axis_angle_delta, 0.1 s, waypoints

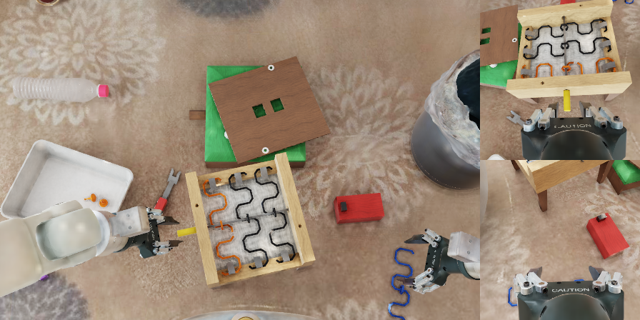R 299 -320 121, 13 42 -90, 96 -27 1, 81. L 332 149 171, 20 -46 -86, -96 -26 -9, 37. Camera 106 14 1238, 34 1 -94, 4 -100 0

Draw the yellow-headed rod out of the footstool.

right position: -4.8 -3.3 -4.9; rotation: -0.24 0.21 0.95 3.3; gripper: 8.2
left position: 0.0 0.0 0.0; rotation: 0.58 0.69 0.44 0.2; gripper: 3.8
